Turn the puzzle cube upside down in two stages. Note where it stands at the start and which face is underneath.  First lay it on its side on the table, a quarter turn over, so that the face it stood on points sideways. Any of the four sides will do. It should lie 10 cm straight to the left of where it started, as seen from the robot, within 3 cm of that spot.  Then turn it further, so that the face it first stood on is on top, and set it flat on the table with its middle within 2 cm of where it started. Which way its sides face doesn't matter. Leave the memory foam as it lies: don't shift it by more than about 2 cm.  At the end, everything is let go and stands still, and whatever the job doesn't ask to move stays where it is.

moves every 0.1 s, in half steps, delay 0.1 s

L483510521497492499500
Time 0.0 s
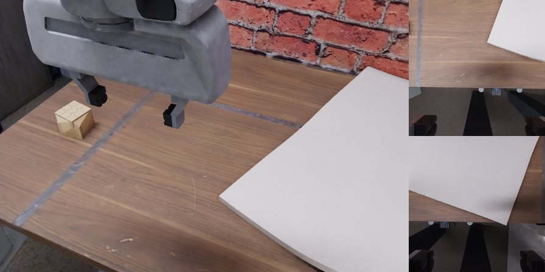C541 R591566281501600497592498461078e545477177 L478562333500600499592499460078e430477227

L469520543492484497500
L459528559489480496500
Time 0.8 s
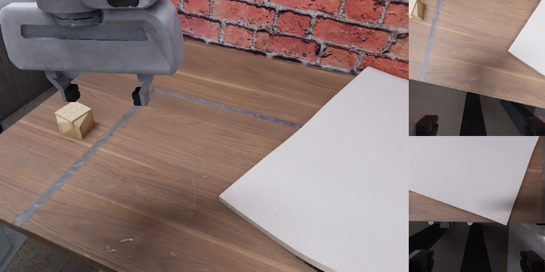C541 R591566281501600497592498461078e545477177 L464570351506599489599493486077e438472249

L476520539493488499500
L481516535495488498500
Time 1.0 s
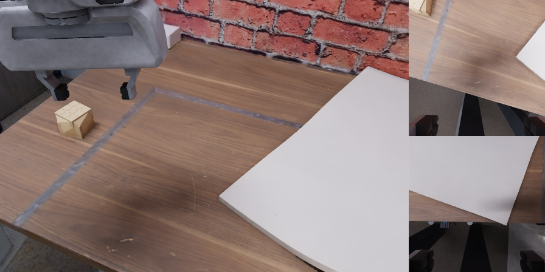C541 R591566281501600497592498461078e545477177 L460573356507599486599492491077e439471254

L471518542494482496500
L456528558491480495500
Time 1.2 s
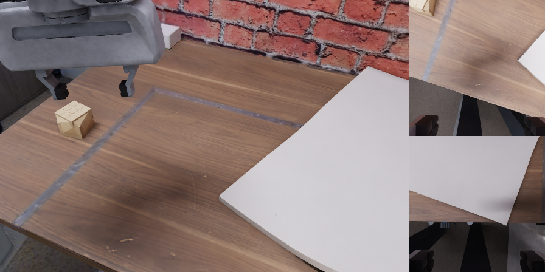C541 R591566281501600497592498461078e545477177 L457575359509598485600490499077e440471260

L474522540493488499500
L482516537493488499500
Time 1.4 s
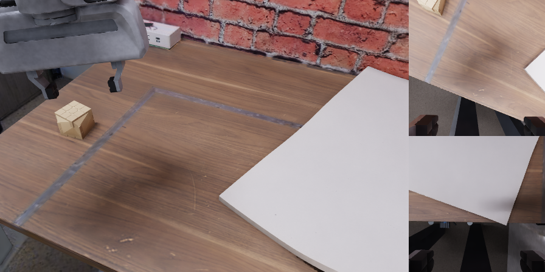C541 R591566281501600497592498461078e545477177 L454578365511598482599490504077e442471266

L473518541492482497500
L458530557489480496500
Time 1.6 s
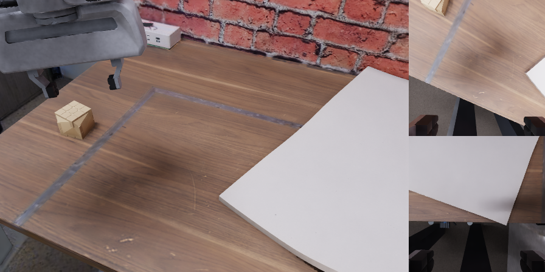C541 R591566281501600497592498461078e545477177 L451579368513597481599489511077e443472272

L476524539492488497500
L482516537494488496500
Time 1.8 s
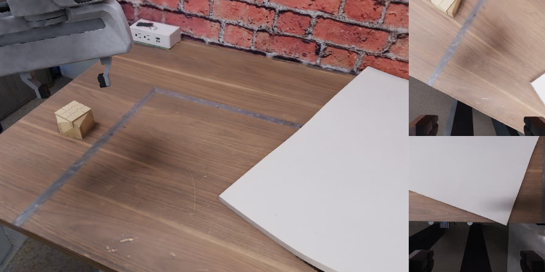C541 R591566281501600497592498461078e545477177 L447583373515596478598489517077e443474278

L473518541494484496500
L457532555489480496500
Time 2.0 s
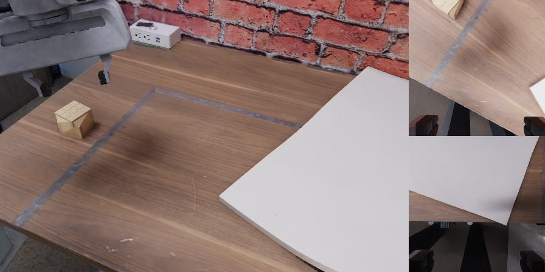C541 R591566281501600497592498461078e545477177 L445584377517596478596488523077e444476284

L476524539492488497500
L483518539495488498500
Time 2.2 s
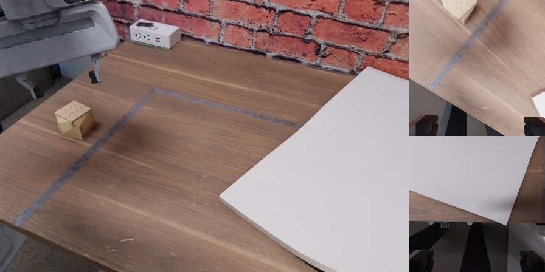C541 R591566281501600497592498461078e545477177 L441588382519595475595488529077e444478290

L473518543494482496500
L460534556489480496500
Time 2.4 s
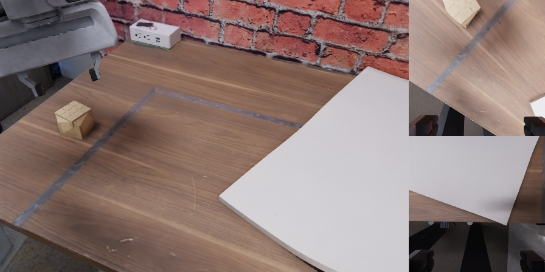C541 R591566281501600497592498461078e545477177 L439589386522594475593488536077e444481296

L474526540492488497500
L482520537493488499500
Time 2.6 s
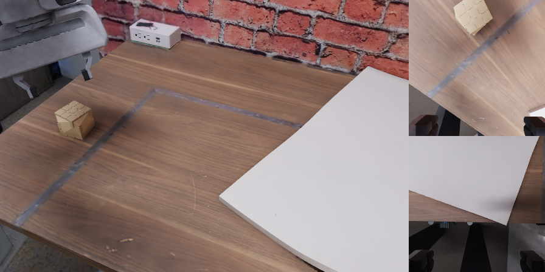C541 R591566281501600497592498461078e545477177 L435593391524593473591488541077e444484301

L477520541492482497500
L461536555491480495500
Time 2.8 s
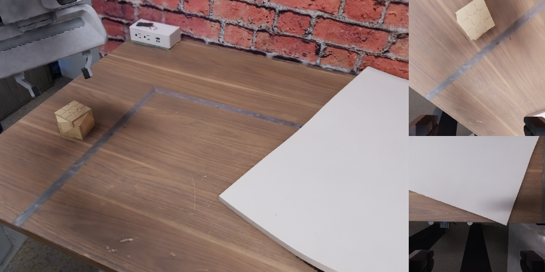C541 R591566281501600497592498461078e545477177 L433594394527592472587489547077e444488306

L476528539494488496500
L482520537493488499500
